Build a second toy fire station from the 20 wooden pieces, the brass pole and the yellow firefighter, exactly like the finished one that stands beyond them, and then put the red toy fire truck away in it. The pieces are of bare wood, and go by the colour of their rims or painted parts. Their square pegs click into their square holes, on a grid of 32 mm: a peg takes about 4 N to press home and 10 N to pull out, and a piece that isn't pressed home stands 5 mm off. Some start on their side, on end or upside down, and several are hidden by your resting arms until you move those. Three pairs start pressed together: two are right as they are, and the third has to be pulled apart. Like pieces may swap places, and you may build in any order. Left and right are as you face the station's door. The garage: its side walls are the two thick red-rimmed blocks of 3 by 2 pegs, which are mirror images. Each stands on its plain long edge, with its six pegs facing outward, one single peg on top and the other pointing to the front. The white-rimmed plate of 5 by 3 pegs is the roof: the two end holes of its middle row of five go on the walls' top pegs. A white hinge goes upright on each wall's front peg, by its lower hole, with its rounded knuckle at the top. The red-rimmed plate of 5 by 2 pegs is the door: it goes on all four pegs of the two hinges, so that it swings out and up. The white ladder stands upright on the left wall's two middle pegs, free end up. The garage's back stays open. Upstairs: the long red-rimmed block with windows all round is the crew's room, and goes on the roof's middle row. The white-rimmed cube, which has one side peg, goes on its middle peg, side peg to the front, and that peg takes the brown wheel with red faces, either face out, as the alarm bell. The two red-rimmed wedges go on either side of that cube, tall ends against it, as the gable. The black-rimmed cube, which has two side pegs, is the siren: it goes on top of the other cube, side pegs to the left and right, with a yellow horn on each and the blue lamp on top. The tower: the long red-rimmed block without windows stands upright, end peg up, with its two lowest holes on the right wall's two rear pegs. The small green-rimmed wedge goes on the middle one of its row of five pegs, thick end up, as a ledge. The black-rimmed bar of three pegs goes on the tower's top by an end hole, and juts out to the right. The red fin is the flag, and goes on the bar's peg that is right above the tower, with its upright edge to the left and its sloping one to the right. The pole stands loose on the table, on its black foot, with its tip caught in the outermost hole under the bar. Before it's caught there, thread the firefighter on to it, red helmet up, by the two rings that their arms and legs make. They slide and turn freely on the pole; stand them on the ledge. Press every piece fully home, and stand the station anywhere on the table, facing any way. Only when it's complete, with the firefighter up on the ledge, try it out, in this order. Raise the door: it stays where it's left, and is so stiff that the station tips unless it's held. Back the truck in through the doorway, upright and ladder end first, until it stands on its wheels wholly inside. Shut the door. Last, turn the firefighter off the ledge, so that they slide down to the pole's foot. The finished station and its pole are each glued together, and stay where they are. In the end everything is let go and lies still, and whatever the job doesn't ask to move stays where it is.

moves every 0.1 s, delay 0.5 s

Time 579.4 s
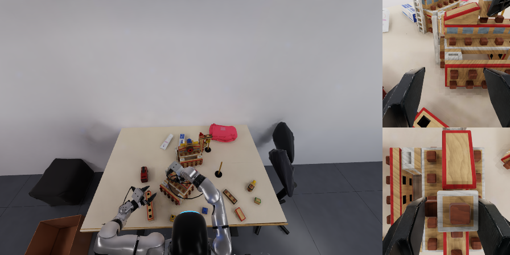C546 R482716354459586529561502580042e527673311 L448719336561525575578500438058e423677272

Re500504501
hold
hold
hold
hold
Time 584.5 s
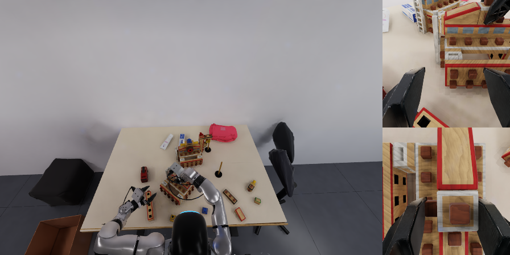C546 R483720354460587530561500579042e528676312 L448719336561525576578500438058e423677272

R499498500
R499498500
R499498501
hold
R499499501500500500522
R499499501501500500522
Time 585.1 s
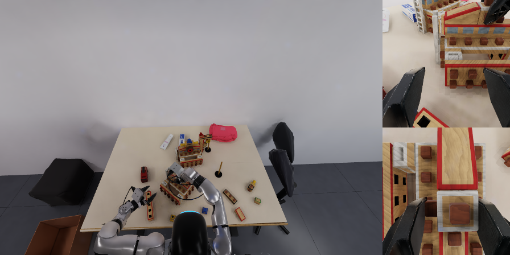C546 R483720354460587530561500579042e528676312 L448719336560525576578500438058e423677272

R499499501501499499518
hold
hold
hold
hold
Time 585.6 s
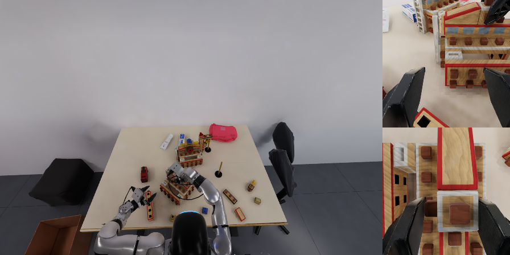C546 R483720354460587530561501579052e528676312 L448719336560525576578500438058e423677272

R502497500
R503492498
R506488495
R506486493
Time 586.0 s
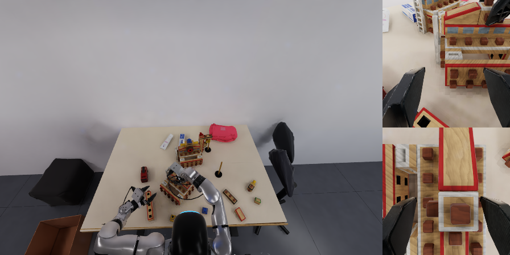C546 R483720354460587530561501579062e527675312 L448719336560525576578500438058e423677272

R506483491
R506481490
R506471490497500505500
R506462492496501509500
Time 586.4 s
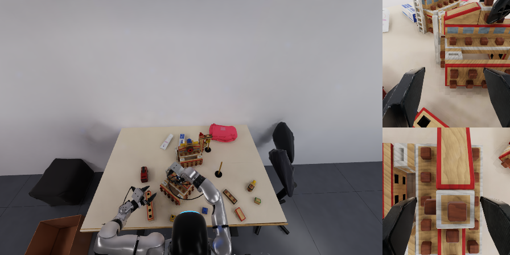C546 R483719354461587531560499580062e528675312 L448719336560525576578500438058e423677272

R503468495494503515500
R502479500492504519500
R501491502492505522500
R502496505494506523500
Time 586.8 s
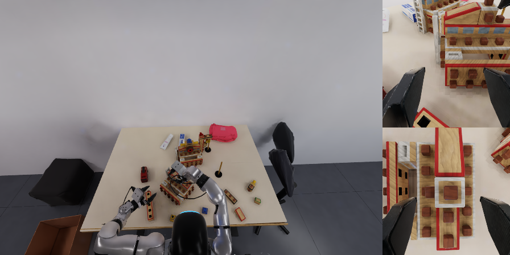C546 R487712353461586532561499579062e532671311 L448719336560525576578500438058e423677272

R504500505495506523500e527530504
R503500505497506523500e525534502
R510502508499508522500
R515501510501510521500
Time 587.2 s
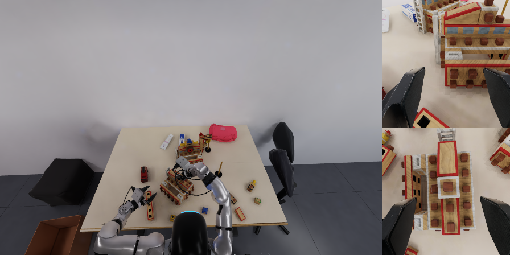C546 R489702353449581529564513576062e537669310 L448719336560525576578500438058e423677272

R520505508502511521500
R521506505503511521500
R527507504505512518496e528540479
R526505501506511516500e523538477
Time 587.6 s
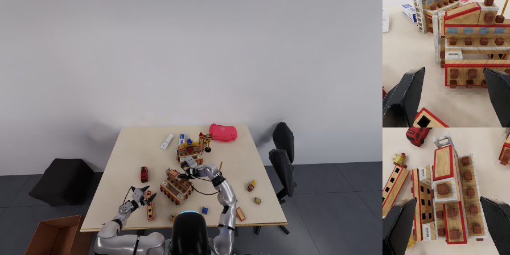C546 R492705354434570527565534568062e545677312 L448719336560525576578500438058e423677272

R525501502507510512500
R529499502508510509500
R531502499508510508500
R535507497507510508500
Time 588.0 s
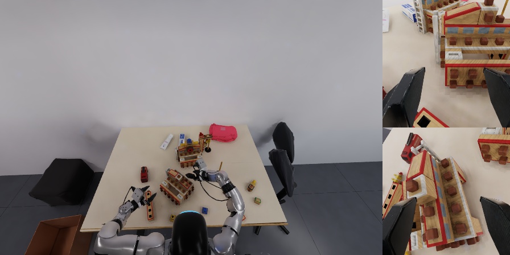C546 R502712358425553540566550556061e558691306 L448719336560525576578500438058e423677272

R521499499507506506500e508516481
R522499497507506505500e507515480
R528503493507508503500
R537508490507510502500
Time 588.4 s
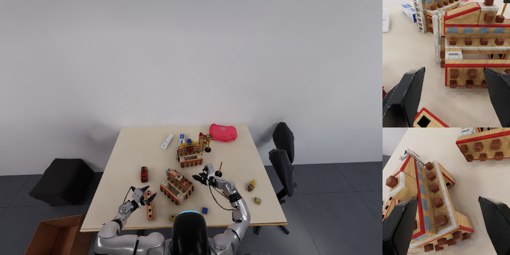C546 R513717358426542552566557549059e565702298 L448719336560525576578500438058e423677272

R523497496507506502500
R523497494507505502500
R528502489507506501500
R536508485507508500500
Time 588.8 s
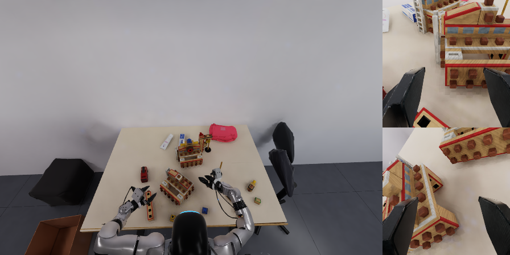C546 R522722357429534561567559545059e570707290 L448719336560525576578500438058e423677272

R523500491507505500500
R523497490508505499500
R527500485507505498500
R534505480507506496500
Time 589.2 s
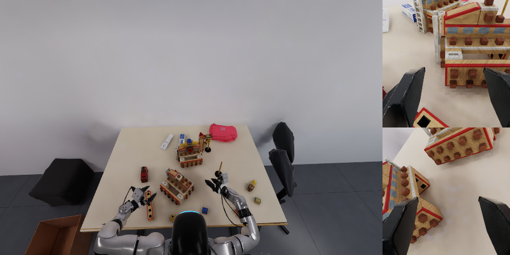C546 R533725354434530569570558541059e573709281 L448719336560525576578500438058e423677272

R523498488507504497500
R522497487507504496500
R526499482507504495500
R532502476507505494500
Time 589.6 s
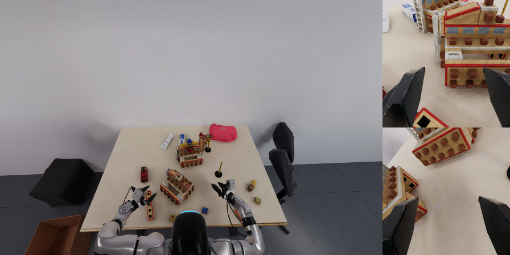C546 R543729350440526575573556539059e576709273 L448719336560525576578500438058e423677272

R522498485506503496500
R521497483506502495500
R524499478506502494500
R530503471506503492500
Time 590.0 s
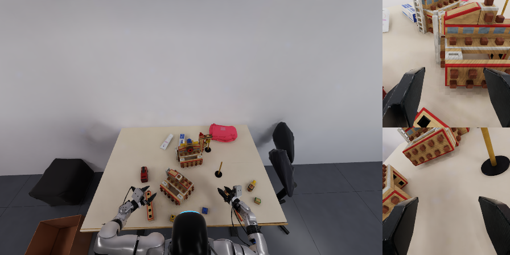C546 R551730345445524580577552538059e577709265 L448719336560525576578500438058e423677272

R521498481506502494500
R519498479505501493500
R521499473505500491500
R526501467506500489500
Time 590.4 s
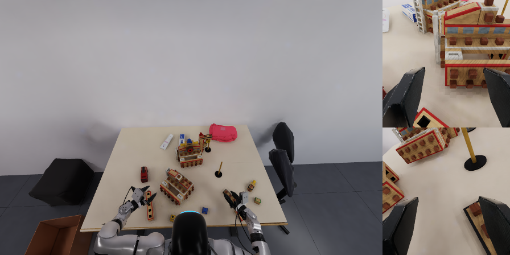C546 R561732337450522584581545537059e577707257 L448719336560525576578500438058e423677272

R518499478505500492500
R516501475504499491500
R516503469504498489500
R520506462504497487500
